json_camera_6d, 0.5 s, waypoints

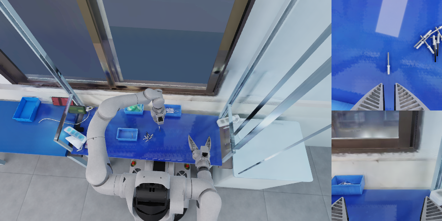R 216 175 1286, 3 -64 77, 100 5 1, 119. L -51 80 1465, -2 46 89, -98 16 -10, 16. Camera 1415, 1 -46 -89
{"right": {"position": [0.216, 0.175, 1.286], "rotation": [0.047, -0.770, -0.637, 0.999, 0.053, 0.010], "gripper": 0.119}, "left": {"position": [-0.051, 0.080, 1.465], "rotation": [0.192, 0.873, -0.449, -0.981, 0.162, -0.104], "gripper": 0.016}}

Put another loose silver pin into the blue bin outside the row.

{"right": {"position": [0.216, 0.175, 1.286], "rotation": [0.047, -0.770, -0.637, 0.999, 0.053, 0.010], "gripper": 0.119}, "left": {"position": [-0.047, 0.124, 1.514], "rotation": [0.212, 0.868, -0.449, -0.977, 0.179, -0.114], "gripper": 0.018}}
